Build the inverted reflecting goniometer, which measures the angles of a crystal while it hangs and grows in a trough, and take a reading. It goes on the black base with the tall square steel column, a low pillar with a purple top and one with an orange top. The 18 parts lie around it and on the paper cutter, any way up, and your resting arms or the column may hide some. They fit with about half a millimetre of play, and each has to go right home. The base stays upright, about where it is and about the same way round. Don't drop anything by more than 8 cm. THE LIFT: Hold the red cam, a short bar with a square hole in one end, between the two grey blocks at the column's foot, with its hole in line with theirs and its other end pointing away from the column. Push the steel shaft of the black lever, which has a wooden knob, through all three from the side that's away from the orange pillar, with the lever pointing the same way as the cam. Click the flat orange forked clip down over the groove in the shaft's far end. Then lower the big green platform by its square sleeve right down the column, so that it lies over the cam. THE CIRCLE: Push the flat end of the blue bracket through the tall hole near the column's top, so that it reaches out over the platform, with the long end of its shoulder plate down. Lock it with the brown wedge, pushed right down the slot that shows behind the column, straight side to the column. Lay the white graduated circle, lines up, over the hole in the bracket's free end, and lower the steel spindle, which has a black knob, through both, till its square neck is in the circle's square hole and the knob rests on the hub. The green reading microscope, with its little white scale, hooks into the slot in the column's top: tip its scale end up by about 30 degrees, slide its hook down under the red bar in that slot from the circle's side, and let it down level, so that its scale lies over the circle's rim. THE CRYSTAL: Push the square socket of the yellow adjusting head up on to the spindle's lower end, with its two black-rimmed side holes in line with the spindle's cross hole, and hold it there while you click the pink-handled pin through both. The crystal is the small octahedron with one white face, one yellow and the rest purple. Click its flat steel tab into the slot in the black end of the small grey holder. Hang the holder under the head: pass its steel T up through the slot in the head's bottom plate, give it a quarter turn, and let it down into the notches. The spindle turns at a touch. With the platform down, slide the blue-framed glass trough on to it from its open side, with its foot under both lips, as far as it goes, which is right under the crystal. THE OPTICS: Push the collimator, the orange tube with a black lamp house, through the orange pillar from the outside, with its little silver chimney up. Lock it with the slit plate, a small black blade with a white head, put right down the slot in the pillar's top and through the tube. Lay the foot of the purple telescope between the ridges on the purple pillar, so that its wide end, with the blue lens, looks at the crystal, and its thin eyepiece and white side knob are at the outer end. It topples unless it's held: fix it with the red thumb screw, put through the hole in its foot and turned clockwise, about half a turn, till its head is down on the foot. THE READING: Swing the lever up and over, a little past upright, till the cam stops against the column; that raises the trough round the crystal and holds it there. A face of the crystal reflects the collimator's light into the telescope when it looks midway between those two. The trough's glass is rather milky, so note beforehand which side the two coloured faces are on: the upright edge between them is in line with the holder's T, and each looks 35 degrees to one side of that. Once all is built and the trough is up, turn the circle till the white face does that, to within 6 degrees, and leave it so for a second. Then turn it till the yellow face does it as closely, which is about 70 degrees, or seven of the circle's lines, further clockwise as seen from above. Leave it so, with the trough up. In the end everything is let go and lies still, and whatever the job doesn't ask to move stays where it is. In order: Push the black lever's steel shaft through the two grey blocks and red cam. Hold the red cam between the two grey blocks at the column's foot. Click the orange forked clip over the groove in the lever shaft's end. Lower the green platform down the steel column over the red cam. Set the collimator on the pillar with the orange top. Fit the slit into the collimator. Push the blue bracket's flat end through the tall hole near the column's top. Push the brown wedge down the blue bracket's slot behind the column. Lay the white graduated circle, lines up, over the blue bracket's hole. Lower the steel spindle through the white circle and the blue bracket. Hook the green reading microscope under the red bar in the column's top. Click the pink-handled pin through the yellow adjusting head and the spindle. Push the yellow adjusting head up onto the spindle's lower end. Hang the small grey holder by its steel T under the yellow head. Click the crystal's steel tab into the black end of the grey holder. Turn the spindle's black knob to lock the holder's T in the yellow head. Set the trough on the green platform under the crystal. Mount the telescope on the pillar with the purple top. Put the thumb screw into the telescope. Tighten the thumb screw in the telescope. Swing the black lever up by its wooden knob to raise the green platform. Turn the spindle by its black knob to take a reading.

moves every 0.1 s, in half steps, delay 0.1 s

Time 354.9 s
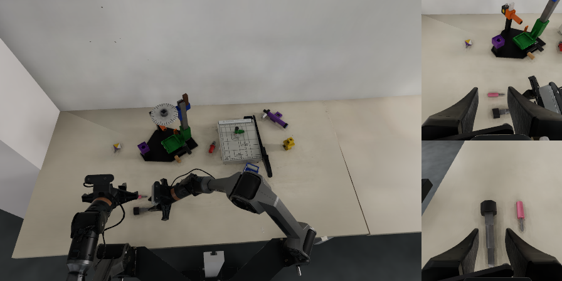C559 R444752325422561486487505599034 L428704328499572570600499502038

R493500500507496500500 L501494505
R493498503 L501494505
R495496504 L501494505
R495496504 L501494505
R495496504 L501494505
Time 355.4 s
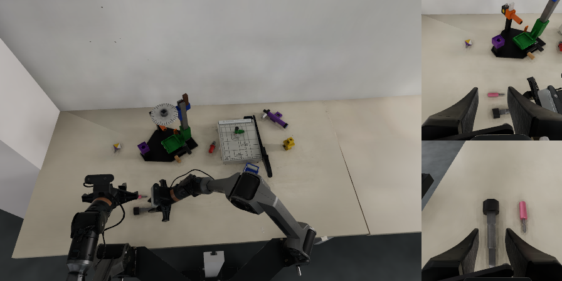C559 R444753325423562486485503599034 L428704328499572570600499502038

R495496504 L501494505
R495496504 L501494505
R495496504 L501496505
R495496504 L501494505
R496496502 L501494505
R497498501 L501494505
L501494505
L501494505
R480510495500498500500 L471488508504486500500
R464522490498496499500 L443480512506470501500
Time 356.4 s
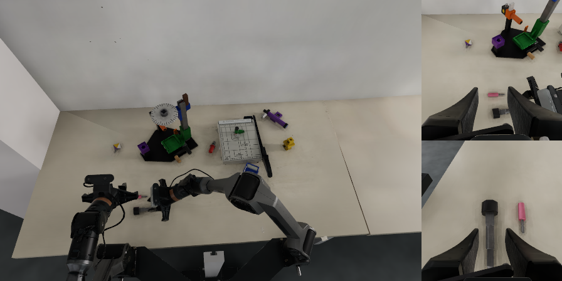C559 R443753325423562487484502599034 L427704328498572570600499504038

R454532486 L422472513508460502500
R456536487 L415466514508458502500
R472526492 L439472512508470502500
R486512496 L443472510508474502500
R497502501 L445474506508474502500
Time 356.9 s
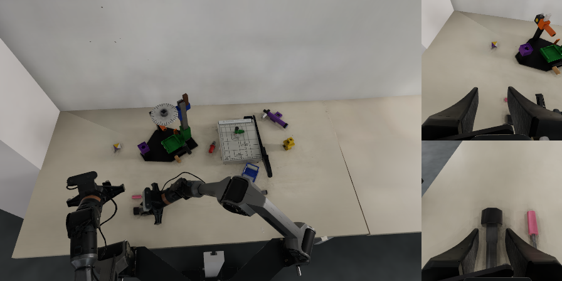C559 R436759323423562484482503598034 L413701328479570568596500529038

L441472504507474504500
L463478508507484504500
L467480508507486504500
L468480506507486504500
L466480505506486501500
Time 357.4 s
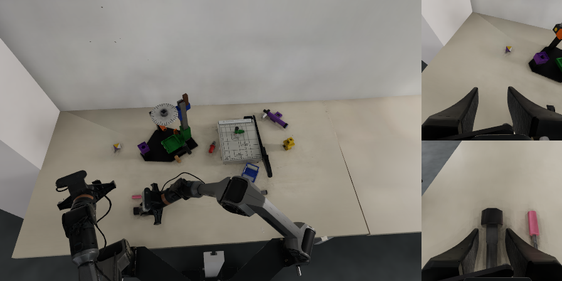C559 R436759323423562485482503598034 L405699327469569565591500542038

L469480505506488501500
L474482505505490503500
L479482508505492503500
L479482508505492503500
L475482506507490504500
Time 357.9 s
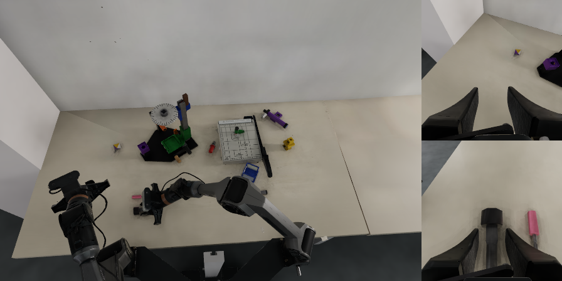C559 R436759323423562485483503598034 L401698325464569563587500549038

L477482507507492504500
L483484508505496503500
L489486510
L493486512
L494488513
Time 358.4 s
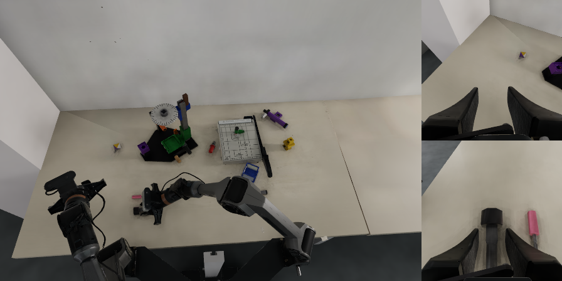C559 R436759323423562485483503598034 L398698325461568562585501553038

L495488511
L495488511
L495488511
L495488511
L497488512
L497488512
L495488511
L495488511
L495488511
R498500499500500500466 L495488511
R500500500500500500466 L495488511
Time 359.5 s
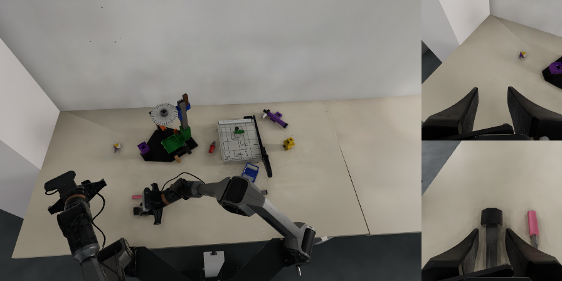C559 R436759323423562485483503598020 L398698325461568562585501553038

R499500502500500500481 L495488511
R499500502502500501487 L495488511
R498500499501500503487 L495488511
R498500499499500502487 L497490510
L497492510
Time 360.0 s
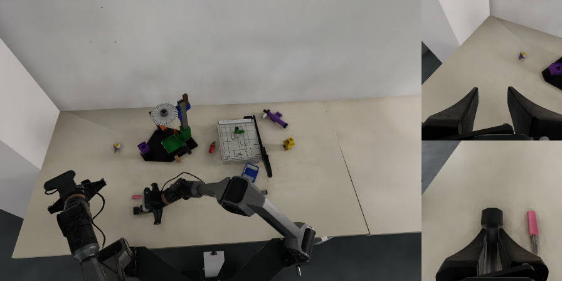C559 R436759323423562485483502598015 L398697325461568562585501553038

L497492510
L497492510
L498492508
L498492508
L498492508
L498492508
L498492508
L498492508
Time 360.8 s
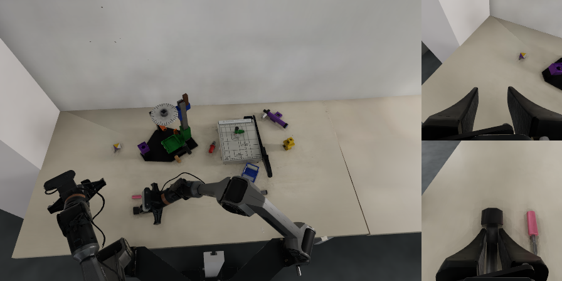C559 R435759323423562485483503599015 L398697325461568562585501553038

L498492508
L498492508
L498492508
L498492508
L499494506
L499494506
L499494506
L499494506
L499494506
L499496506
L500496504
L500496504
L500496504
L500496504
L500496504
L500496504
R502478501 L498496503
R502458501 L500496504
R508436507510494503490 L498496503
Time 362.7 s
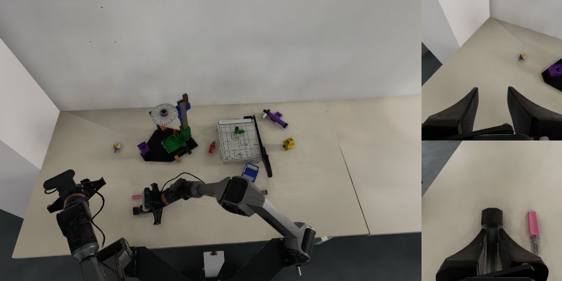C559 R436758323423562484483504598015 L398697326461567563585501553038

R512416514518486509490 L498496503
R516414519527480517490 L498496503
R523424528534476518490 L498496503
R526434530539474521490 L500496504
R526438527539476521490 L500496504
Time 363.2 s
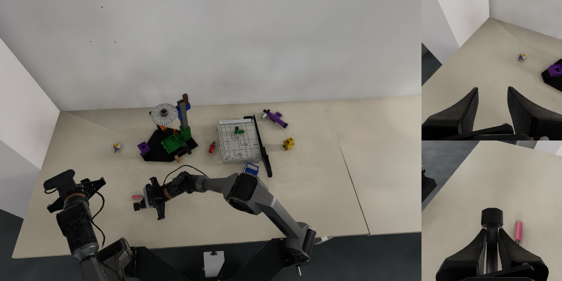C559 R439746326421559483470486594015 L398696326461567563585501552038

R524436526538476523490
R524436526539478524490
R524434526539480524490
R524434526539480524490
R525434524539482524490 L519506514495514497500
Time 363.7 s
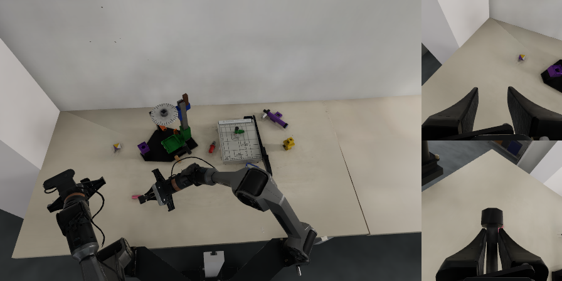C559 R444739331417553484459461583015 L398696326461567563585500552038

R525434524541482525490 L539516524487528494500
R526436523541484525490 L557522530481540493507
R526436523541484525490 L567526529477544491507
R526436523541486525490 L572526525477546491507
R526436523542488523490 L573526523480546490500
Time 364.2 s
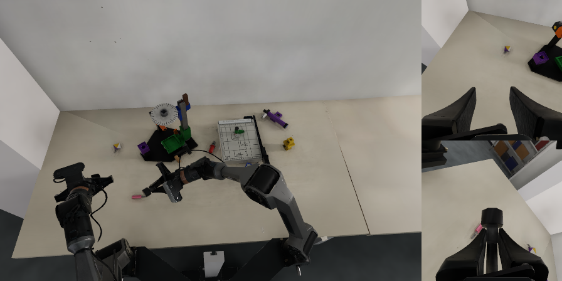C559 R449728337411543486458432560015 L407699332478574563595501531046

R527436521544490524490 L573524519480546490500
R527436521544490524490 L577522516482548491500
R527436521544490524490 L579518513483548490500
R529436522545492523490 L578516510485550491500
R530438520543494522490 L580514507486550489500
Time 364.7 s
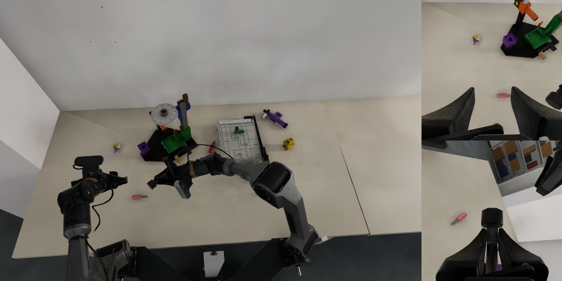C559 R455719342406534491465413533015 L421703336502582557600498499047

R531440519543494522490 L582512503486550489500
R526468516538496518490 L583510502487550490500
R521492512530498516490 L583510499487550490500
R512498507519498511490 L580510495488550488500
R505494503508500507490 L579510494488550488500
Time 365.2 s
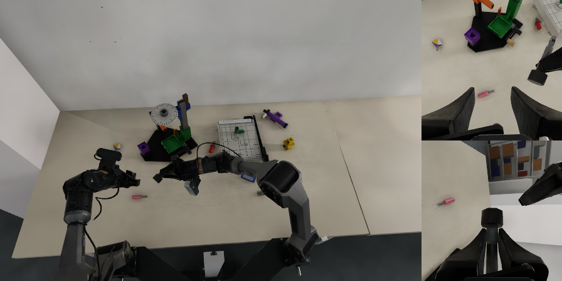C559 R460715345404526495474404509015 L436705338525585546594491466047

R500494500 L556506492491536492500
R501494498 L549506492492532493500
R501496498 L547508491492532493500
R499496497 L549508492492532493500
R499494497 L537506490494524494500
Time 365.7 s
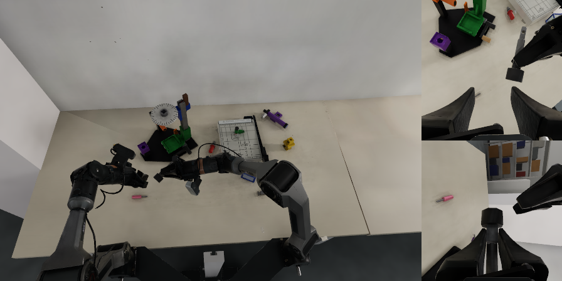C559 R460715346403525496474404508015 L446707338537586534583485446047

R499494497 L531504491494520494500
R499494497 L530504490494518494500
R499494497 L530504490494518494500
R499494497 L528504489494518494500
R501496498 L528504489496518495500
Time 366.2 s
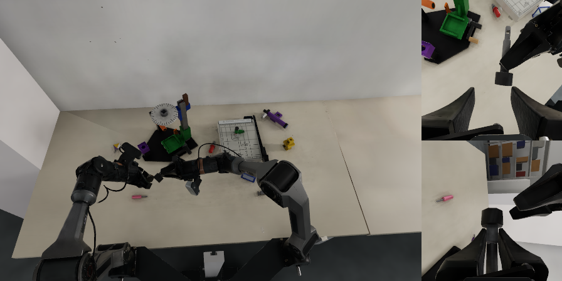C559 R460715346403525496475404508015 L450708338542586528577482438047

R501496498 L528504489496518495500
R501496498 L525504490496516495500
L518500490496512495500
L513500489496508495500
R500496500 L509498489496506495500
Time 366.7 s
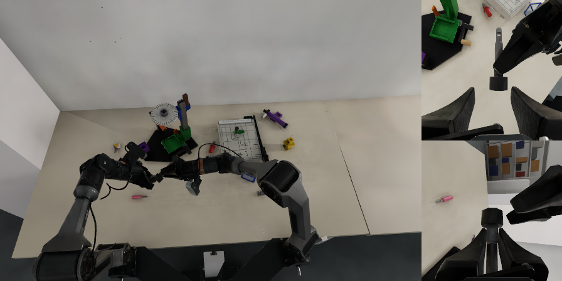C559 R460715346403525495475404509015 L453709338545586525572482433047

R500496500 L509500489495504497500
L508498491497504498500
L508498491
L506500490
L506500490495504497500
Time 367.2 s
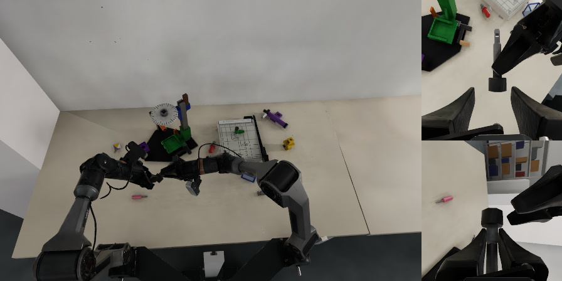C559 R460715346403525495475404509015 L453708338545586524571482432047

L505500489495504497500
L505500489
L505500489
L503500490
L503500490
L504500493
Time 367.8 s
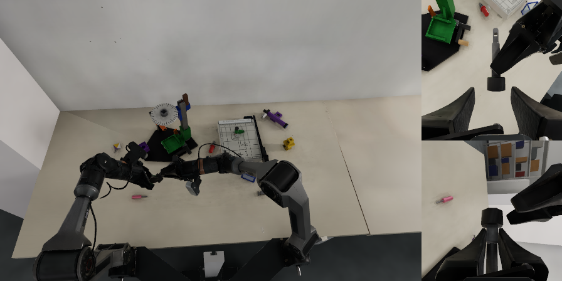C559 R460715346403525495475404509015 L453708338546586523571480432047

L504500493
L504500493
L503500495
L503500495
L503500495
L503500495
L503500495
L503500495
L502500497
hold
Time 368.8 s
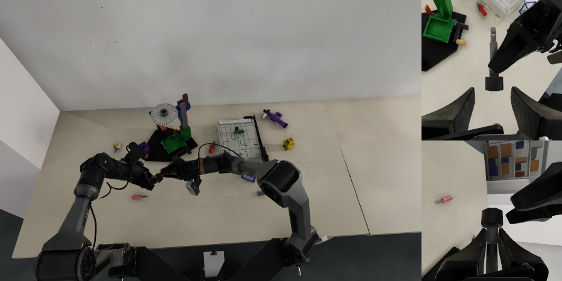C559 R460714346403525495475404509015 L454708337547586522570479432047

hold
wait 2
L507514504499498497500
L513526506
L515532507498498496500
L510524506
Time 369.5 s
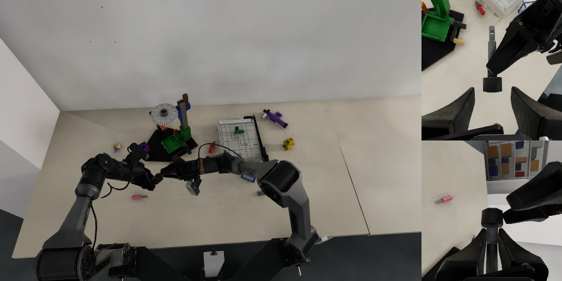C559 R460714346403525495475404509015 L455711337548585520570477433047

L509518508
L510518506
L510518506
L510520506
L510518506
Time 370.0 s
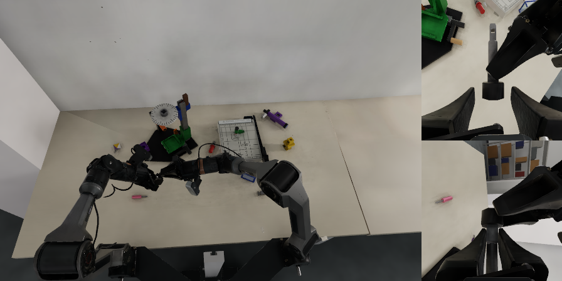C559 R460714346403525495475404509015 L457714338549585520570476433047

L510518506
L507514504
L505510503
L503506502
L502504501
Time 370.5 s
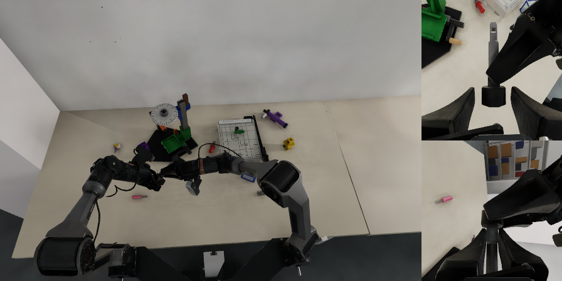C559 R460714346403525495475404509015 L458716339549585520570476433047

L502504501
L502504501
L502504501
L502504501
L502504501
hold
L500502500500500500460
L500502500500500500460
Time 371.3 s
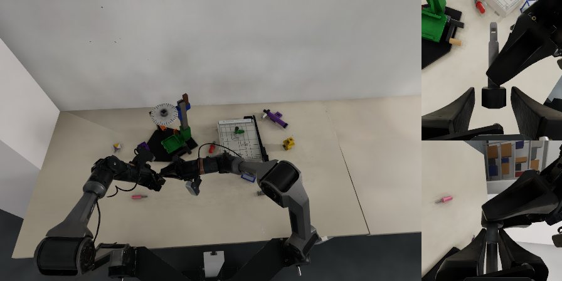C559 R460714346403525495475404509015 L458717339548585521570477433033

L500500500500500500467
L498500499500500500471
L498500499500500500471
L500500500500500500471
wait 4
R500500500500500500514
R500500500500500500511
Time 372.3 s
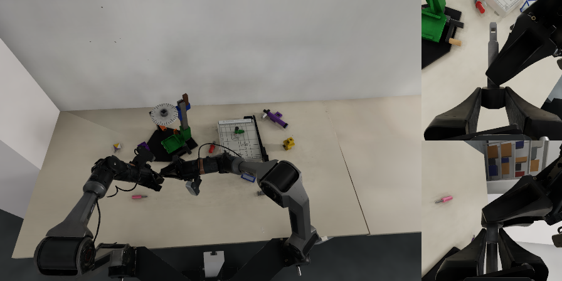C559 R460714346403525495475404509016 L458717339548585521570476433030

R500500500500500500508
R500506500
R500506500
R500506500
R513502501
R524500503
R531498503
R523500500
